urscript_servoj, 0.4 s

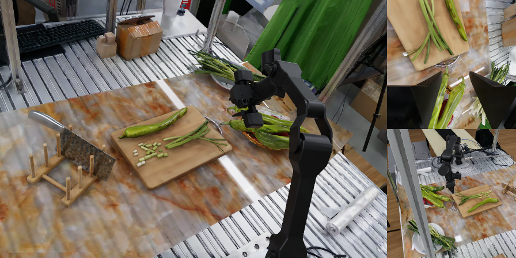R joints -31 126 115 -57 -19 -104, 468 -216 139, 47 11 -88, 87 -26 43, 53. Camera -28 479 804, 48 -53 -69, -55 -80 23
servoj([-0.5421, 2.2041, 2.0077, -1.0018, -0.3365, -1.8083])
rq_move(97)

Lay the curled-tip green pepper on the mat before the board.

servoj([-0.7622, 2.2130, 2.1332, -1.2078, -0.2978, -1.9394])
rq_move(90)
